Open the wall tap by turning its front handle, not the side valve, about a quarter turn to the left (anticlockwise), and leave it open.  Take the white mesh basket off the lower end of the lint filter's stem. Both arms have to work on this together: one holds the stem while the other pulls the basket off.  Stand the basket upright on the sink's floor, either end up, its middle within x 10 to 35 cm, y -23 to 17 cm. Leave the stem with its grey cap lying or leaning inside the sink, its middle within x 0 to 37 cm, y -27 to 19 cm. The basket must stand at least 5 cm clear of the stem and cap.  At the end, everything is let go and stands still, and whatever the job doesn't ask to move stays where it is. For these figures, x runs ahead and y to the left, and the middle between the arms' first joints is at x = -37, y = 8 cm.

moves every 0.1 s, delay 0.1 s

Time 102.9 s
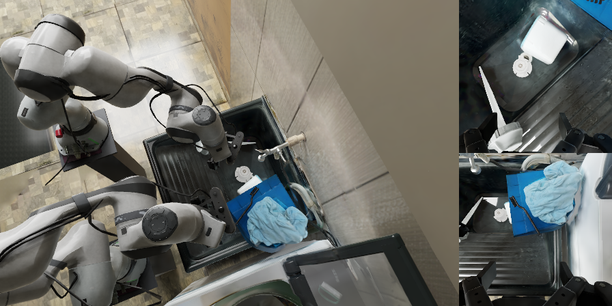C573 R489742271527596510536499407088e356663232 L491794339513599494463499407084e389661361

L475452506502497501500
L481465505502497501500
L487475504502497500500
L492486503501497500500
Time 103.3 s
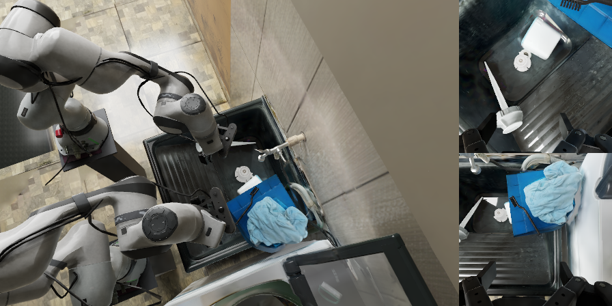C573 R489742271527596510536499407088e356663232 L485780340512599494463499407085e377655366

L495493502501497500500
L497497502501497501500
L498498501502497501500
L500497501502497501500
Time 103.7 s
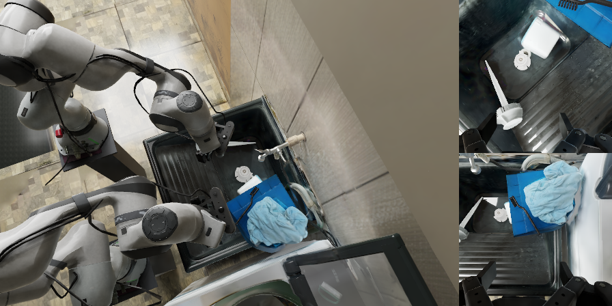C573 R489742271527596510536499407088e356663232 L484778340513599494463499407085e375654367

L500497501502497500500
L501497501
L501497501
L501498501
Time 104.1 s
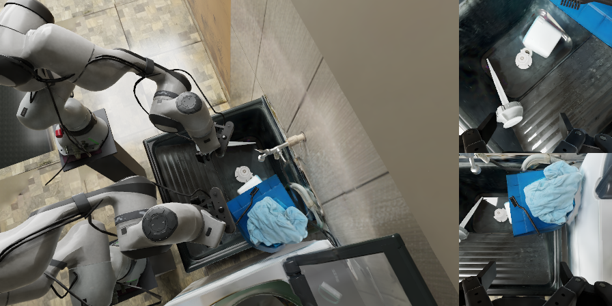C573 R489742271527596510536499407088e356663232 L483778340512599495465500406085e374653367

L501498500
hold
hold
hold
